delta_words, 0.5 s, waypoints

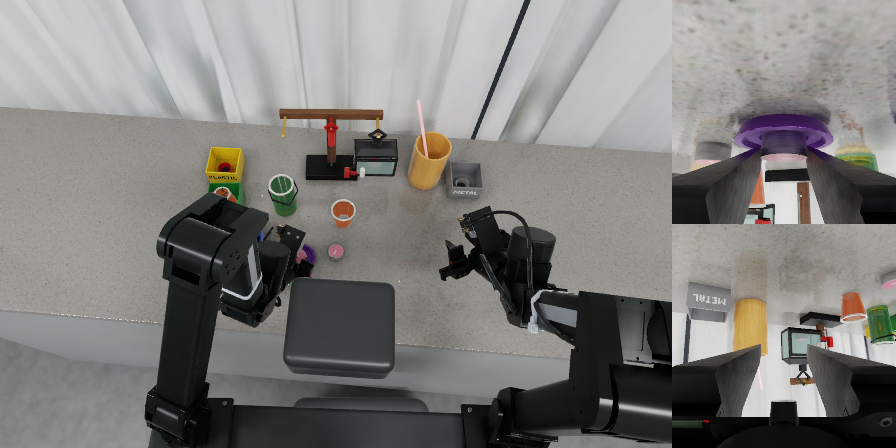R 242 764 347, -32 62 72, -92 -3 -39, 43. L -83 898 366, 29 70 65, -91 0 41, 33. Camera 920, 0 89 45, 100 0 0

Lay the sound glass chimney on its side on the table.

R left 50 down 23 away 34 tipaway 4 ccw 15 tipleft 2 open 34 L near 1 tipaway 0 open 17
